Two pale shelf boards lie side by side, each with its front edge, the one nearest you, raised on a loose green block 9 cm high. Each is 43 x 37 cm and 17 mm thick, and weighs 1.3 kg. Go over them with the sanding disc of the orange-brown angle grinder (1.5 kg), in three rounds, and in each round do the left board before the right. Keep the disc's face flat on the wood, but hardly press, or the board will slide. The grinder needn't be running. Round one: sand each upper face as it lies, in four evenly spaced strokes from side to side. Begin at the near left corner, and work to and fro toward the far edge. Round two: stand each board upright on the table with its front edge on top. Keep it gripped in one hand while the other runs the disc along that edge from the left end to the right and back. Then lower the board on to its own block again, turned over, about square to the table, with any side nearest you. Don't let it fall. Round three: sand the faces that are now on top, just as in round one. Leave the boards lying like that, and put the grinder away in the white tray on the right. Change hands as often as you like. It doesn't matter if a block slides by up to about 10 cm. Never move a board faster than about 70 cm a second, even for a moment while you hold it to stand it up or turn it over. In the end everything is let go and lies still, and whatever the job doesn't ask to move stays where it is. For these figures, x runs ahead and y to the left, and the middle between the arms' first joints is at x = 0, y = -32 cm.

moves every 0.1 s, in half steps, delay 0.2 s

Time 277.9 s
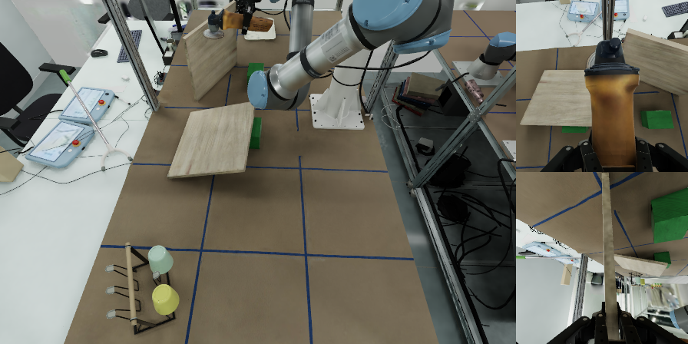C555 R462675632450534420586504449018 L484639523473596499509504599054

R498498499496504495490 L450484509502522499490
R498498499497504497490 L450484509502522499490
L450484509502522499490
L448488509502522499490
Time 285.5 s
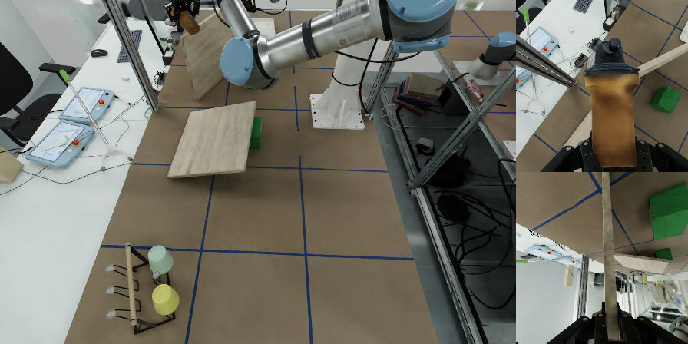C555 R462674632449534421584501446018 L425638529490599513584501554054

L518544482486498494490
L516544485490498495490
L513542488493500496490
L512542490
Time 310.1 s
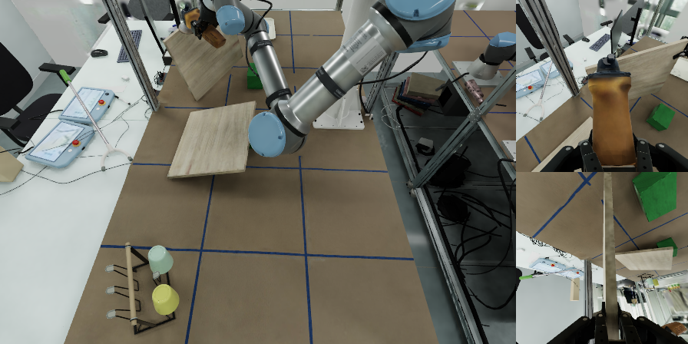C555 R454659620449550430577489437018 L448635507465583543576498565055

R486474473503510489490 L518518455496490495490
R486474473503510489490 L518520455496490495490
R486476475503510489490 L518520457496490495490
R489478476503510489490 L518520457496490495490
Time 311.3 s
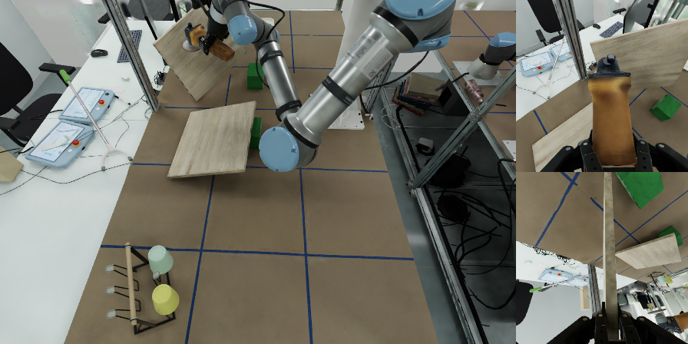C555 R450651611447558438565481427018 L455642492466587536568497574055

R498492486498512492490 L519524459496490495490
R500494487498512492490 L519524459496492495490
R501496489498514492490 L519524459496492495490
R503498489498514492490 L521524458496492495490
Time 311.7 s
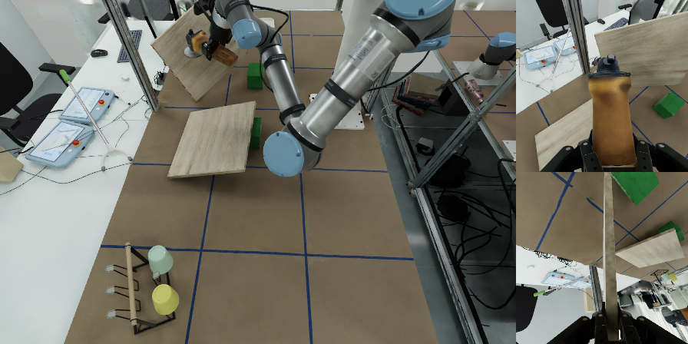C555 R450650610446560441561479423018 L457645487466588533565496576055

R503498491496514493490 L521524458496490495490
R503498491496514493490 L521524458496490495490
R503498491496512493490 L519524459496490495490
R505498490496512493490 L519524459496490495490
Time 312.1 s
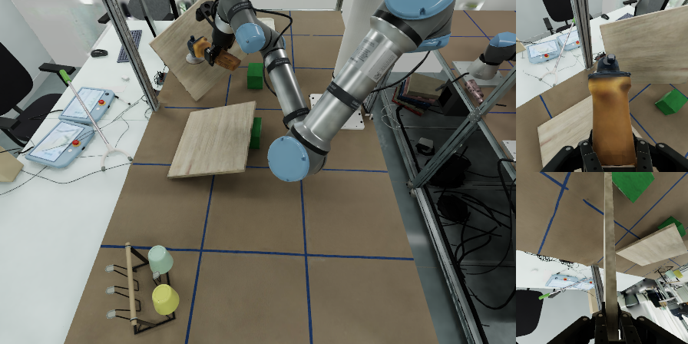C555 R450649609445561443555476420018 L459647482467589531562496578055

R507498489496512493490 L519524459496490495490
R510500491496514493490 L519524459496492493490
R512500490496514493490 L521524458496492493490
R512500490496514495490 L521524458496492493490
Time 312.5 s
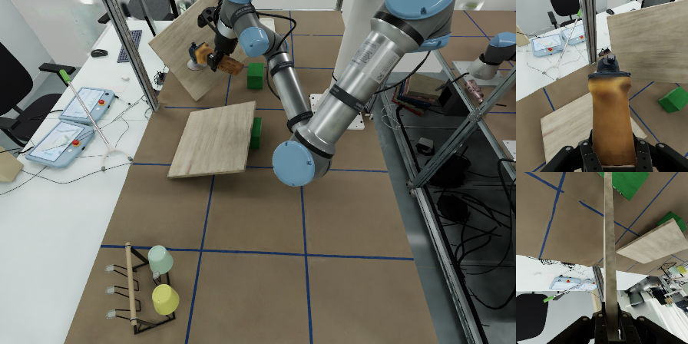C555 R450649608443562445550473418018 L461650477467590528559496581055

R512502490494514495490 L521524458498490494490
R512502490494514495490 L521524458498490494490
R512502490494514495490 L521524458496490495490
R512502490494514495490 L519524459496490495490
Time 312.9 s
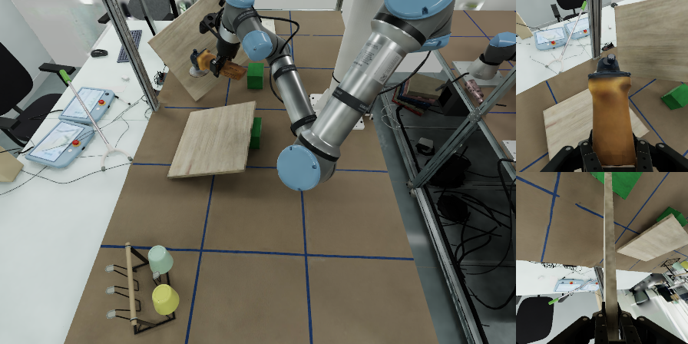C555 R451649607441562448544471415018 L464653472469591526556496583055

R514502490496514495490 L519524459496490495490
R514502490496514495490 L519524459496492495490
R514502490496514495490 L521524458496492495490
R514502490494514495490 L520524456496492495490
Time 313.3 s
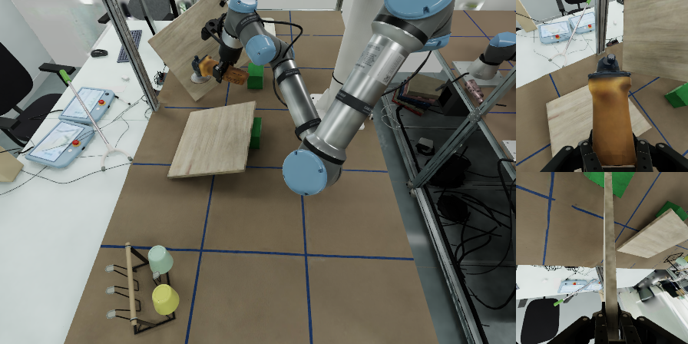C555 R453649606439562450539468413018 L466655467469592523552496585055

R514502490494514495490 L520524456496490493490
R514502490494514495490 L520524456496490493490
R516502489494514495490 L521522458496490493490
R516502489494512495490 L521522458496490495490
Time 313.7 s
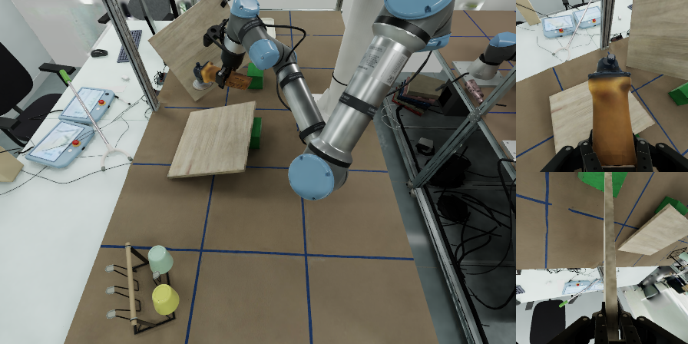C555 R454650605438562453533466412018 L468658462471593521549496587055

R516502489494512495490 L521522458496490495490
R516502489494514495490 L519522459496490495490
R516502489494514495490 L519524459496492495490
R515502487494514495490 L519524459496492495490
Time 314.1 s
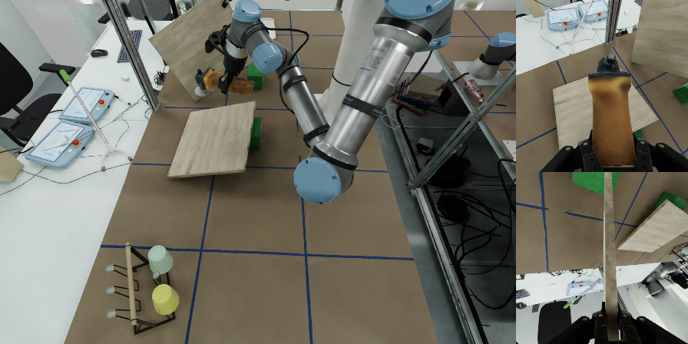C555 R456650604436562455527463411018 L470661457472594518546496589055

R515502487495514497490 L521524458496492495490
R516502489497514497490 L521524458496490495490
R516502489497514497490 L521524458496490495490
R516502489494514495490 L521524458496490493490
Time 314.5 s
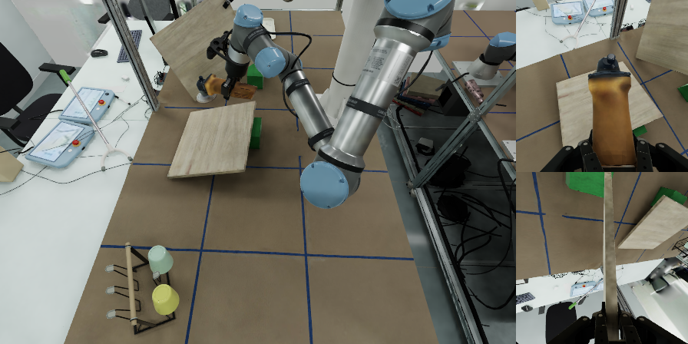C555 R457650603434562458521461410018 L473663452473595516543497590055

R514502490494514495490 L521524458496490493490
R514502490494514495490 L521524458496490493490
R514502490494514495490 L521524458496492495490
R516502489494514495490 L521524458496492495490
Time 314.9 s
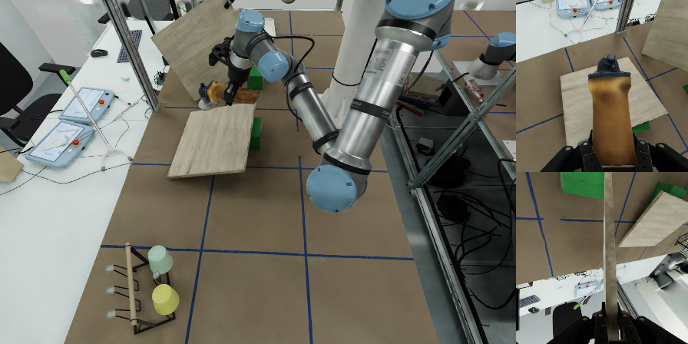C555 R459650602433563460515459410018 L475666447475596514539497592055

R516502489495514497490 L521524458496492495490
R516504489495514497490 L521524458496492495490
R514502490495514497490 L519522459496490495490
R514504492495514497490 L519522459496490495490
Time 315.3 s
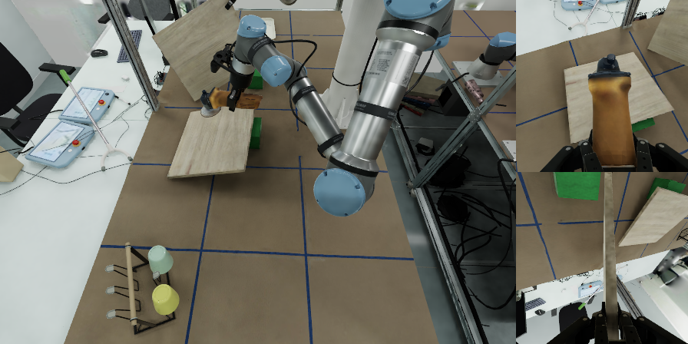C555 R460651601432563463509457410018 L477669442477597511536498593055

R514504492494514495490 L519524459496490495490
R514504492493514496490 L519524459496490495490
R514504492493512496490 L521526458496490495490
R514504492493512496490 L521524460496492495490
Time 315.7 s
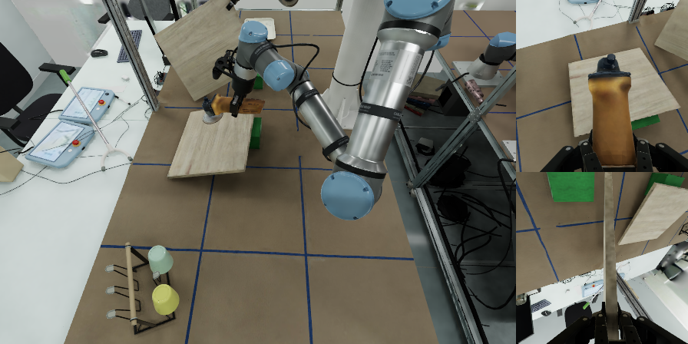C555 R462651600430563466503455411018 L479671437478597509532498595055

R514504492493512496490 L521524460496492495490
R514504490494514495490 L520524461496492495490
R514504492494514495490 L520524461496492495490
R512504492494514495490 L520528461496492495490
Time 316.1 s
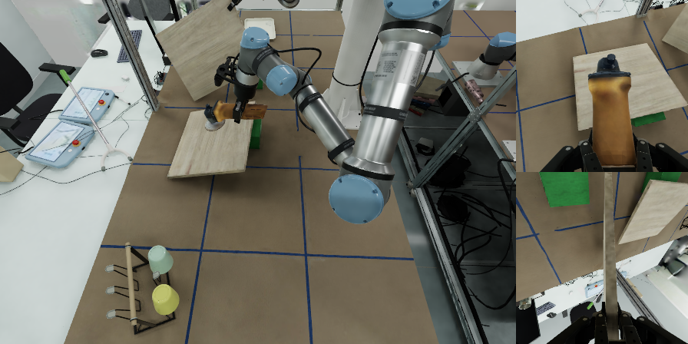C555 R463652600429563468498453412018 L482674433480598507528499596055

R511504495493514496490 L520530463498492494490
R511504497493512496490 L518532463498492494490
R511504497493512496490 L519532465498492494490
R511506497493512496490 L519534465496490495490
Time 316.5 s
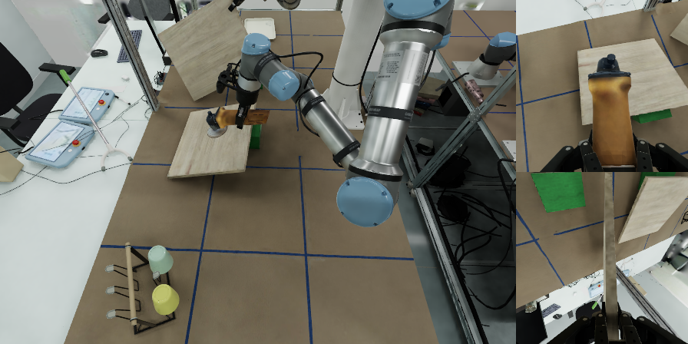C555 R465652599429564471491450414018 L484677428482598505525500597055

R511506497493512496490 L519534465496490495490
R511506497493514496490 L521534465496490495490
R510506497493512496490 L519534465496492495490
R511506501491514497490 L519536467496492495490
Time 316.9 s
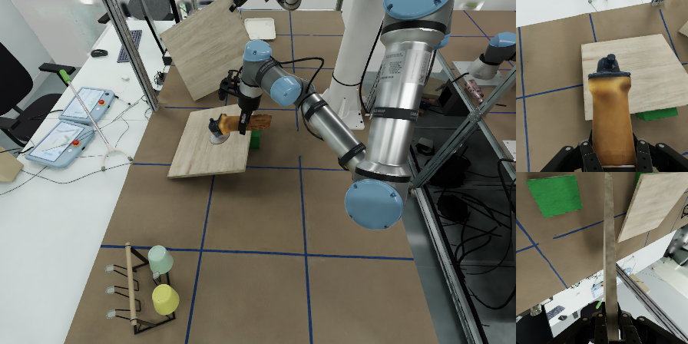C555 R466653599428564472486448416018 L486681424483599503522500598055

R513508502491514497490 L517538468496492495490
R514510504489514497490 L518540470496492495490
R514512506489514497490 L516542470496492495490
R515514508489514497490 L516542470496492495490
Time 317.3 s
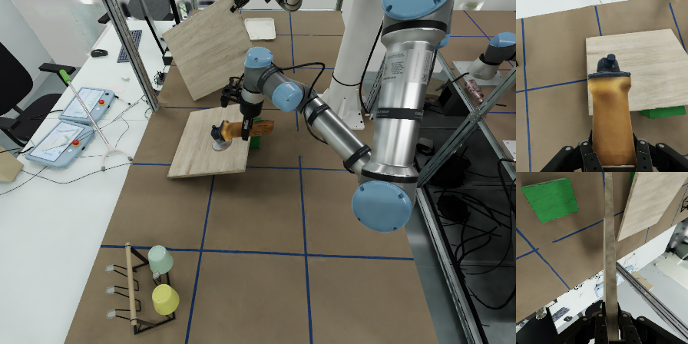C555 R467653599427564474481445419018 L488685420485599502518501598055

R515514508489514497490 L516542470496494495490
R512512507489512497490 L515538475496494495490
R517518509486516496490 L516536476497494497490
R522522512484518496490 L515534479497494497490
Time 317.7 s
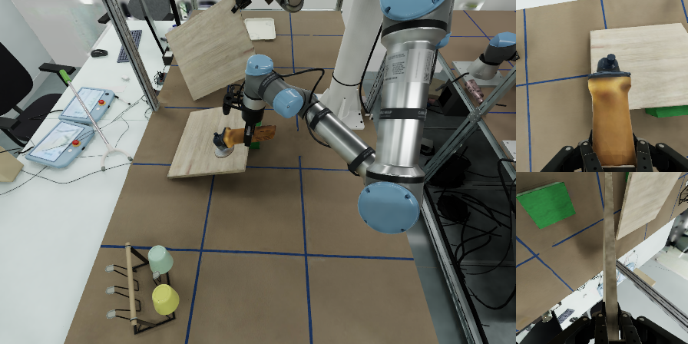C555 R469655600427563475476442423018 L490690417487599500516502599055

R527526515482520495490 L515534479499494496490
R528528517480520496490 L513534480499494496490
R530532516480520498490 L510526484
R530532518481518499490 L507518489
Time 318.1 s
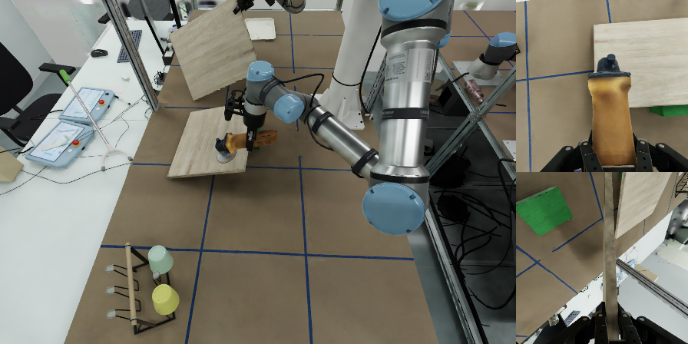C555 R471657601426563477469437429018 L492693415488599499514503599055

R532534517483516499490 L504512493
R532534516484516501490 L503506495
R532536516484514501490 L501504498
R529532514485512500490 L501504498
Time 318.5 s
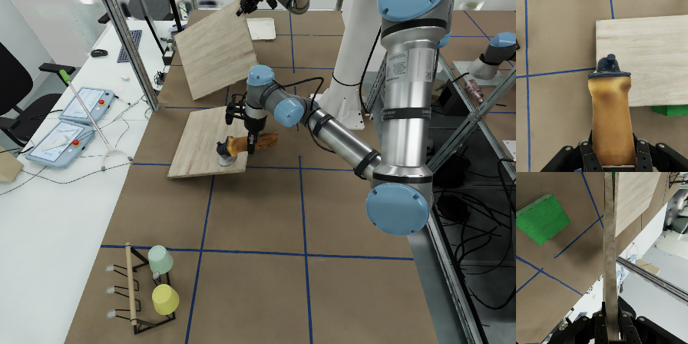C555 R474661604424561477464432436018 L492695414489599499512503599055

R529532514485512500490
R529532514485510500490
R529534514486510502490
R529536514486510502490
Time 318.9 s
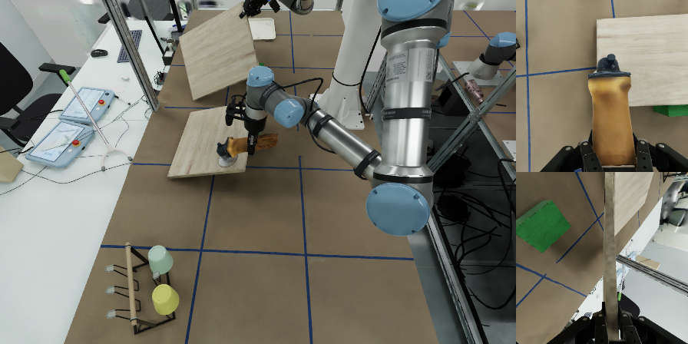C555 R478665605423560478461428443018 L492696413489599498512503599055

R531538514486510502490
R531538514484512503490
R529536514486510502490
R529536514486510502490
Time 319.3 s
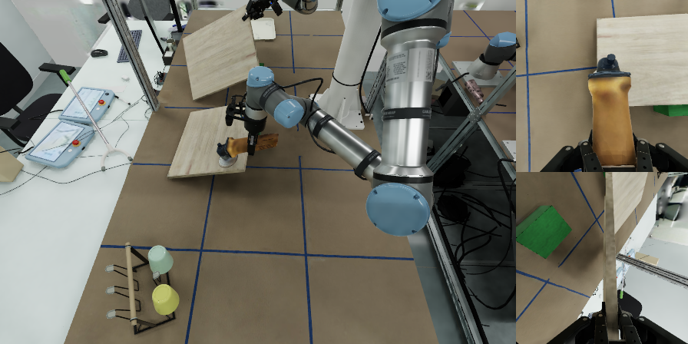C555 R482669607421557478459424450018 L492696413489599498512503599055

R527536515486508502490
R527538515487508504490
R527538515487508504490
R527540515487508504490
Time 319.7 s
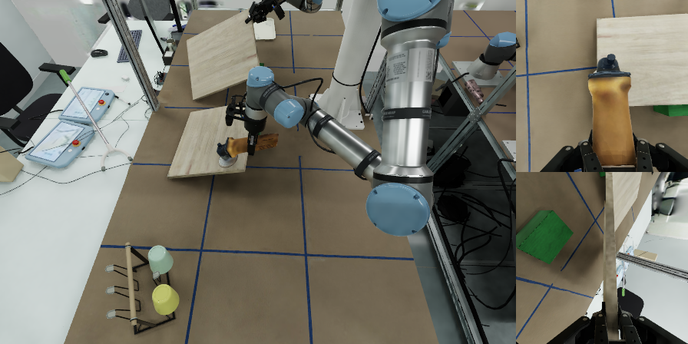C555 R484673609420555478458421455018 L492696413489599498512503599055

R529540512486508502490
R529540512484508503490
R524532511488506502490
R522534512489506503490
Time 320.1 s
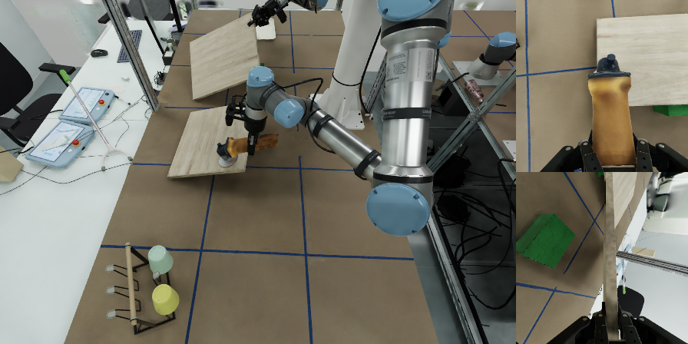C555 R488678610418553477458418461018 L492696413489599498512503599055

R522534512489506503490
R522536512487506504490
R524538511487506504490
R524540511487506504490
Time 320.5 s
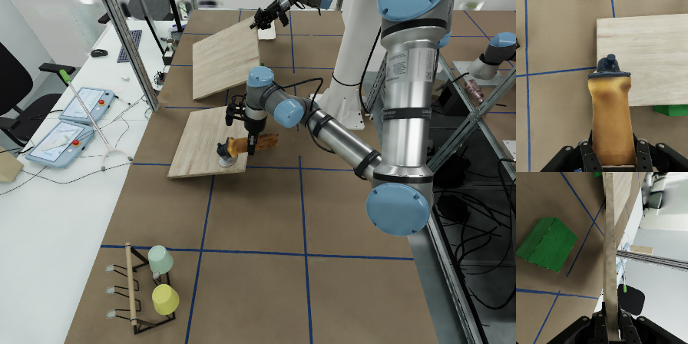C555 R490682612417551477458416467018 L492696413489599498512503599055

R524542511487506504490
R525542513487506504490
R520536511489506503490
R520536511489506503490
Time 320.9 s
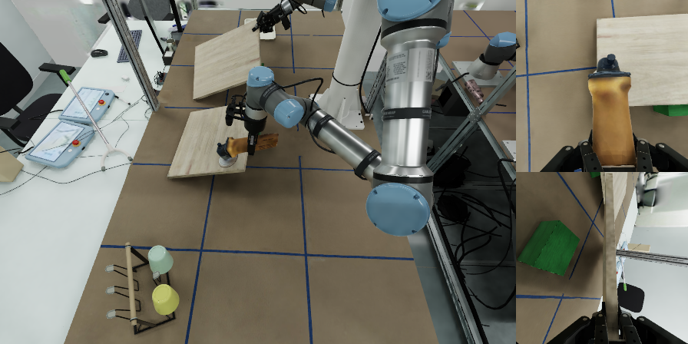C555 R493687613415548476459413473018 L492696413489599498512503599055

R518538511489506503490
R519540513489504503490
R519544513489504503490
R520544513489504503490
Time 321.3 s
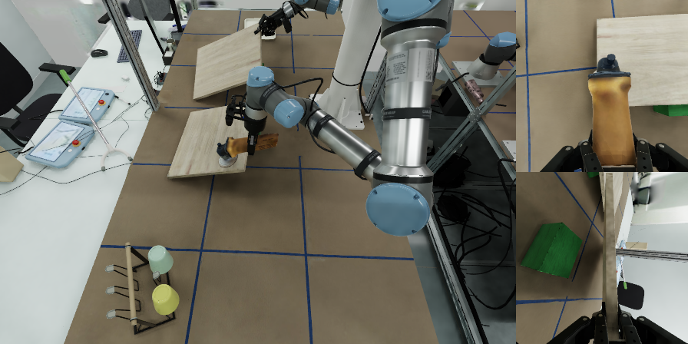C555 R495691614414545476460411478018 L492696413489599498512503599055

R520546513489504503490
R520546513489504505490
R518538511491504505490
R516540512491504505490
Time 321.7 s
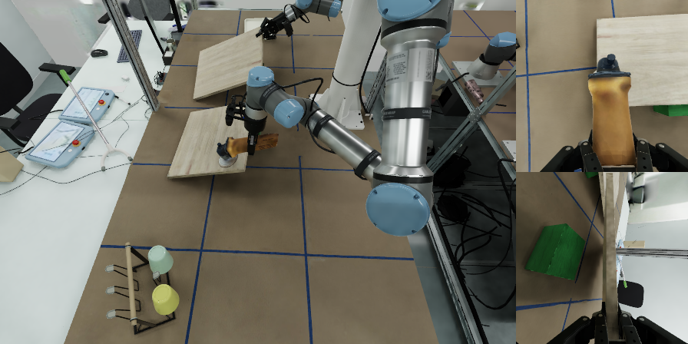C555 R497696616413542475461409483018 L492696413489599498512503599055

R516540512489502505490
R516542512489502505490
R516544512489502505490
R516546512489502505490
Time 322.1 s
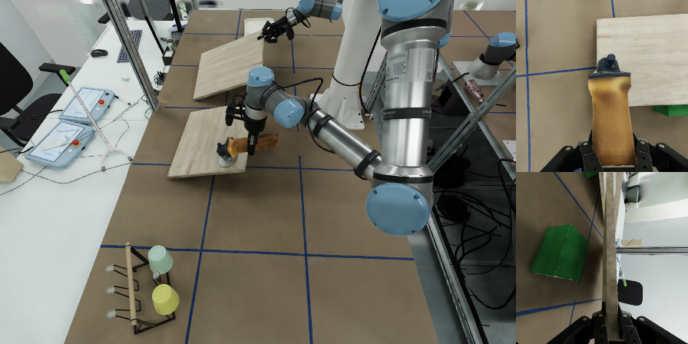C555 R499701617412539474463408488018 L492696413489599498512503599055

R516544512489502503490
R514542511489502503490
R511534509492502502490
R511532509493502504490
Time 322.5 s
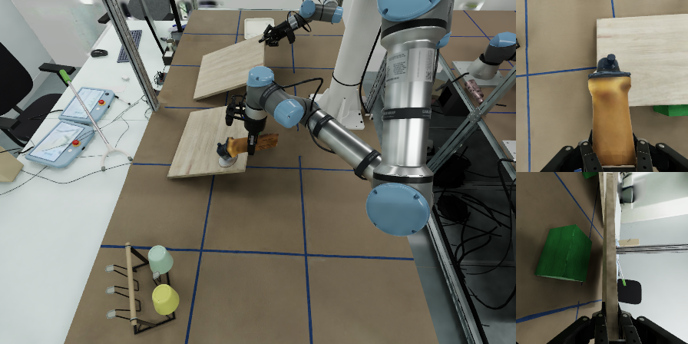C555 R501706618411536473465407493018 L492696413489599498512503599055

R511530507495502504490
R509530508495502504490
R509528508495502504490
R508526506
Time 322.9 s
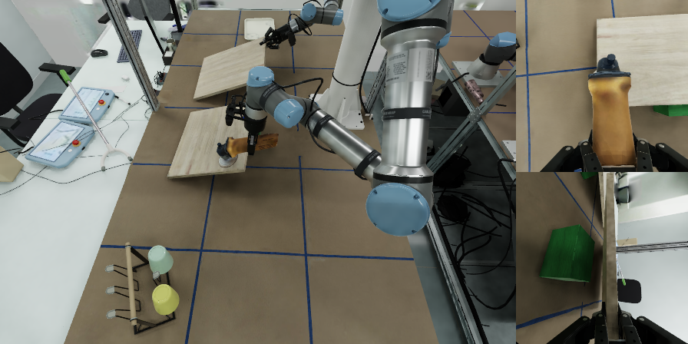C555 R502709619410534473466406496018 L492696413489599498512503599055

R506524507494500502490
R506522507
R506520505496500501490
R506518505
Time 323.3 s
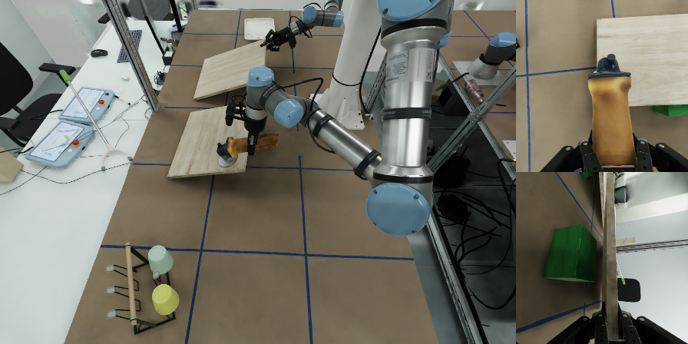C555 R503712619409532472467406499018 L492696413489599498512503599055

R506516505497500503490
R506516505
R506514505
R504512505
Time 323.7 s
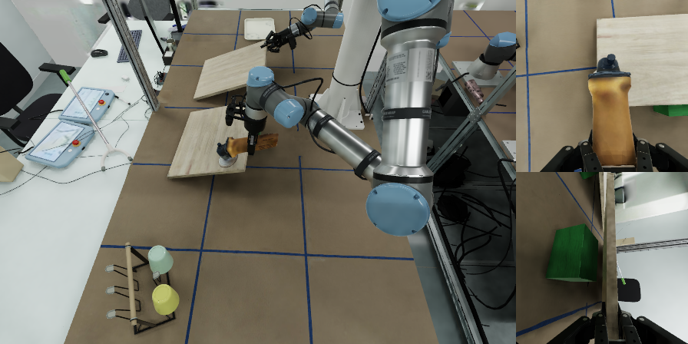C555 R504714620409531472468405500018 L492696413489599498512503599055

R503512503
R503510503498500501490
R503510503
R503510503
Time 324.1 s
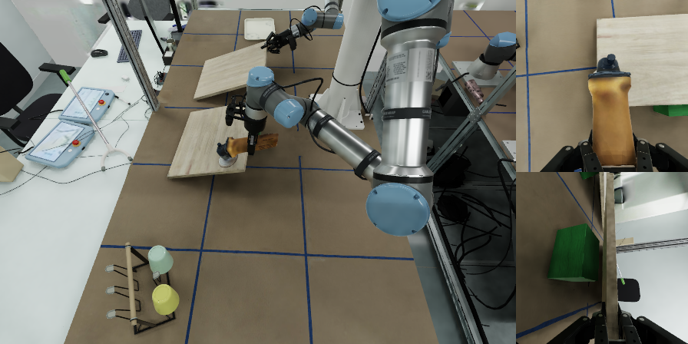C555 R504716620409530472468405501018 L492696413489599498512503599055

R503510503
R503510503498500501490
R503510503
R503510503
